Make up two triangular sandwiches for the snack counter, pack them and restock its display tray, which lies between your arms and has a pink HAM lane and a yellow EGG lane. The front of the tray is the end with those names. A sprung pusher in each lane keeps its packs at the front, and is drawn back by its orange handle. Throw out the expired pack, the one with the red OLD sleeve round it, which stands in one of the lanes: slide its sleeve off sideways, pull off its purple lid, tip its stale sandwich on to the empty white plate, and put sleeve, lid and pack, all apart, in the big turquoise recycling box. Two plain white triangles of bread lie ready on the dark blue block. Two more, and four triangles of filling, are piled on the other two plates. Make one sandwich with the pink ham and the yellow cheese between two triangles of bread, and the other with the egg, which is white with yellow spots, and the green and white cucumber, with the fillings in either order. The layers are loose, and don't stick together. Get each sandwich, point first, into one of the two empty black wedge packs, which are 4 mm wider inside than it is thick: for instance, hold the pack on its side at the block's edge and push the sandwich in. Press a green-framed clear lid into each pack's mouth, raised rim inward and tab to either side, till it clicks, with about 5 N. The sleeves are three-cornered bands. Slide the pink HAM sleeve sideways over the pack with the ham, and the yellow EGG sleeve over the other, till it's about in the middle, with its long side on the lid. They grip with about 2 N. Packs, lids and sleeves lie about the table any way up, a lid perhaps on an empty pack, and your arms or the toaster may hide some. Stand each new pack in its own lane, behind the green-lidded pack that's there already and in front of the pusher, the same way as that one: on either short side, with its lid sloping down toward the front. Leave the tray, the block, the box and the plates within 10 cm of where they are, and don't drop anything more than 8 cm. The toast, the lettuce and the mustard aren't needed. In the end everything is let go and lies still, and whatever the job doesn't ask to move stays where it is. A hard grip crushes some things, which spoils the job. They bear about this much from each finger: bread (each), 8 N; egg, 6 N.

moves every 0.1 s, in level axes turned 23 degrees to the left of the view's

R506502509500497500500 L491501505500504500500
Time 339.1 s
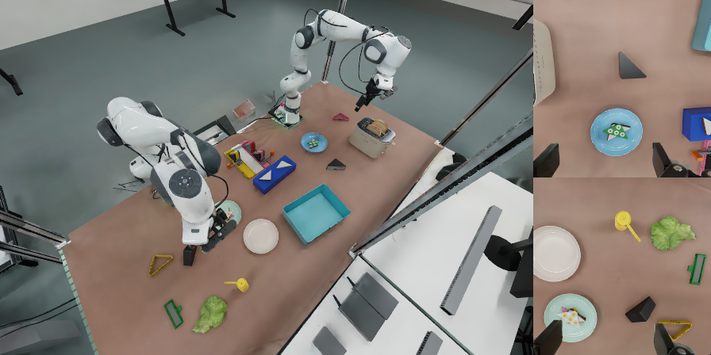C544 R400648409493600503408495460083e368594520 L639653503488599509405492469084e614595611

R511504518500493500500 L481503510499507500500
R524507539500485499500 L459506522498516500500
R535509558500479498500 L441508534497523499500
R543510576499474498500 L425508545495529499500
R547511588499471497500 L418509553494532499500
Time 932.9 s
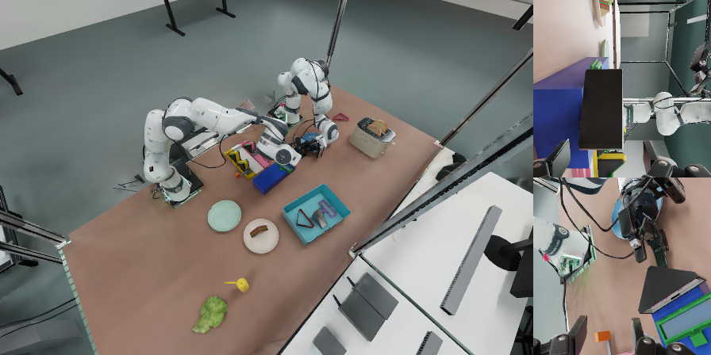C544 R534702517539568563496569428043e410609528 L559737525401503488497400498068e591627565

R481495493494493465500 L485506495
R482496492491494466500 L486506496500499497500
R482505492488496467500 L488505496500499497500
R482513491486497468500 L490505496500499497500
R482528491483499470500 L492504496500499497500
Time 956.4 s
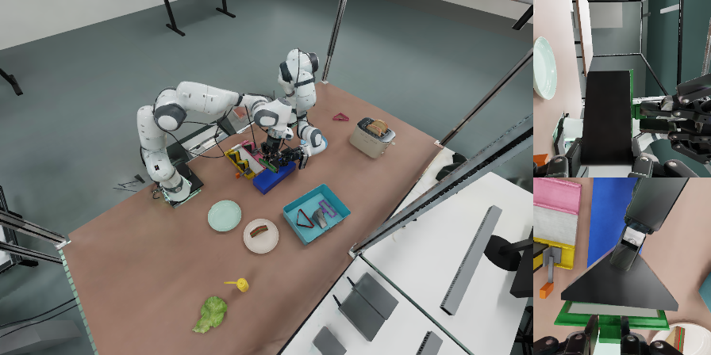C544 R498697501473596489546503411021e404603539 L510708505401490493510401504044e579618579

R506503501
R506503501
R506503500
R505503500
R504503500
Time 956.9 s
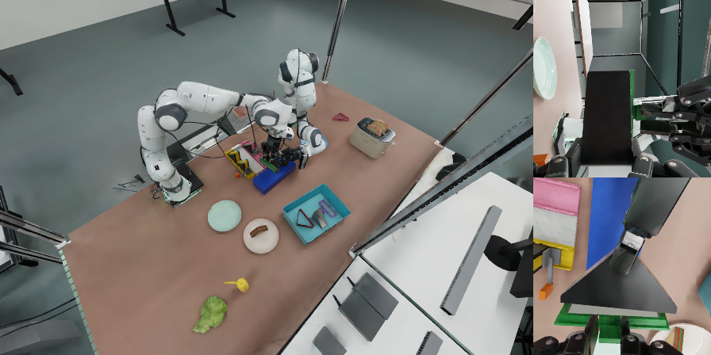C544 R499697501473596489546502411021e404604539 L510708505401490493510401504044e579618579

R503503500
R503503500
R503503500
R503502500
R502501500
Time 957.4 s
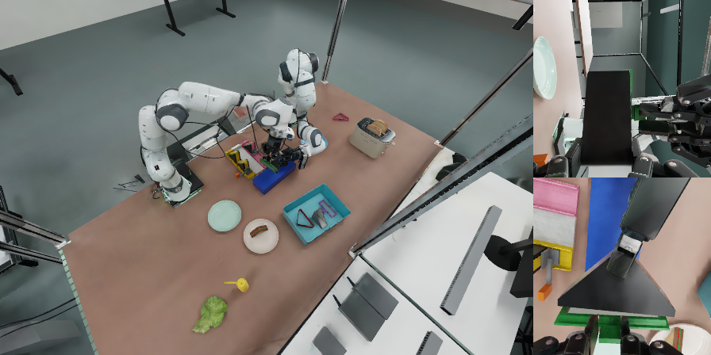C544 R500698501472595488546502411021e405604539 L510708505401490493510401504044e579618579

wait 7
R499500500
R500500499
R500501498
R500501497
R501501497
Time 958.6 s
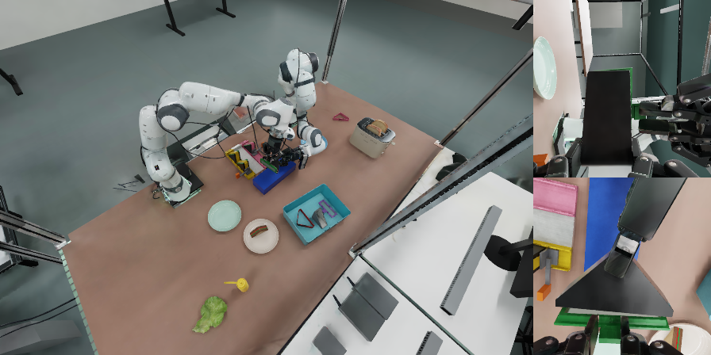C544 R500698500472595488545502411021e406604539 L510708505401490493510401504044e579618579

R502501497501501500490
R502501497
R503502498501502500490
R504502499
R504503500501503500490
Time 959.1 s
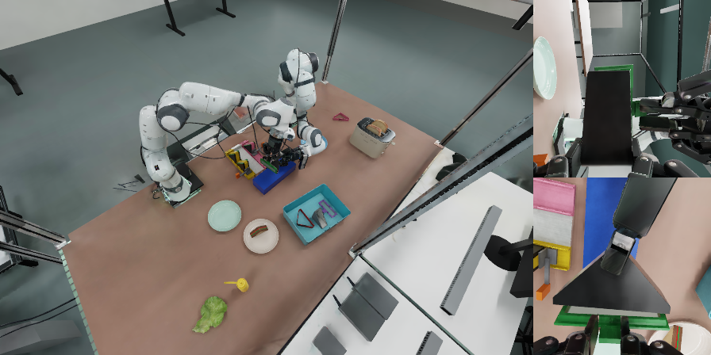C544 R500698499472595488544502410021e406605539 L510708505401490493510401504044e579618579

R505503501501504500490
R505503501501504500490
R505503501501503500490
R504503501
R504503501
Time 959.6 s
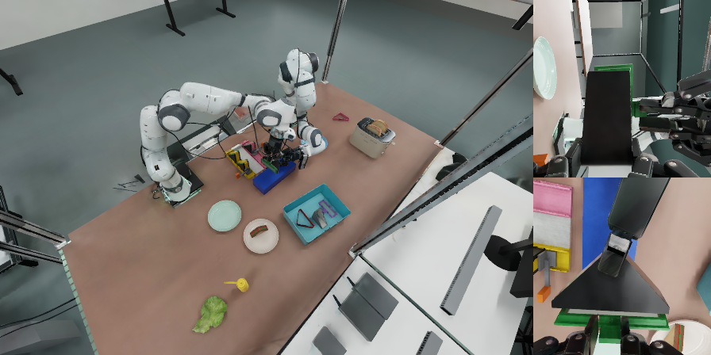C544 R500698500471595488542501409021e407605539 L510708505401490493510401504044e579618579

R504503501
R503503501
R503502501
R503502500
R502501500
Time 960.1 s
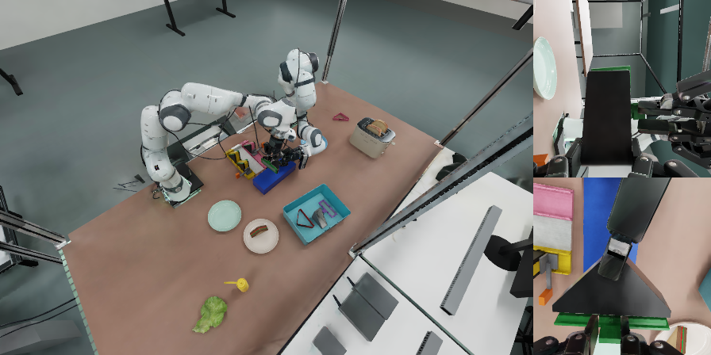C544 R501699500471595490541502409021e408606539 L510708505401490493510401504044e579618579

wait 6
R501500500
hold
R501501500
R502502500
R501503500
R501503500
R501504500
R501505500500500501490
R501506500
R501506500
R502505500
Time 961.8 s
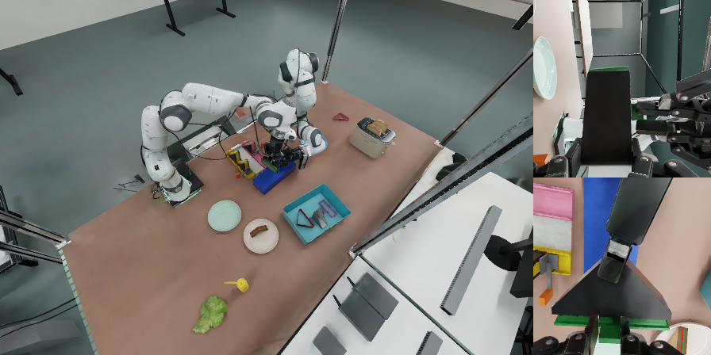C544 R501699500471595490541503409021e408606539 L510708505401490493510401504044e579618579

R502505500
R502505500
R502505500
R502505500
R501504500
R501504500
R501503500
R501502500 L499498501
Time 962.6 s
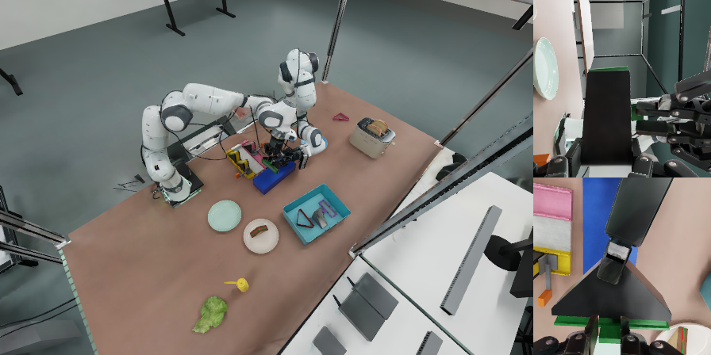C544 R501700500470595490541503409021e409607539 L510709505401490493510401504044e579618579

L499497501
L499497501
L499497501
L499497501
L499497501
L499497501
L499497501
L499497501
L499497501
L499497501
R501501500499500501490 L499497501
R501501501 L500497501
R502501501499500502490 L500497500
R503501502498500503490 L500497500
R503501502498500503490 L500497500
R504501502498499504490 L500498500
R504501503497499503490 L500498500
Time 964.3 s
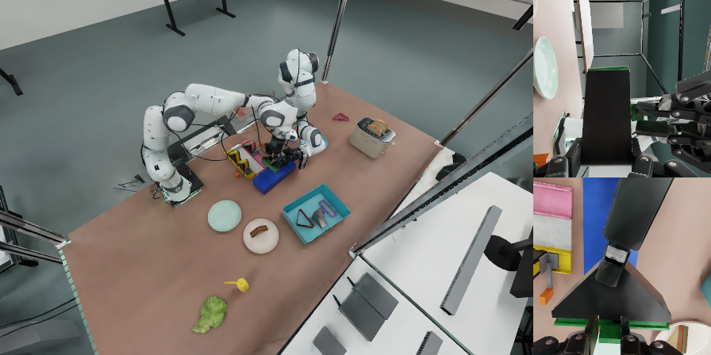C544 R502700500468594489540504409021e411608539 L510709506401490493510401504044e579618579

R505501503497499503490 L500498500
R505501503497499503490
R505501503497499503490
R505501503497499502490
R505502503497499502490
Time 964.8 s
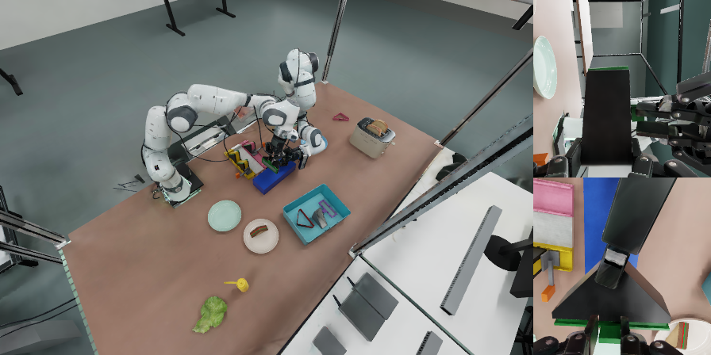C544 R502700501465593489540504409021e413610539 L510708506401490493510401504044e579618579

R504502503497499501490
R504502502
R503502502
R503502502
R503502502
R503502502
R502502502
R502502502
R502502502
R502502502
R502502502
R502502502
R502502502
R502502502
R502502502
R502502502
R502501503497499500490
R501501503497499500490
R501501504496498500490
R500501504496498500490
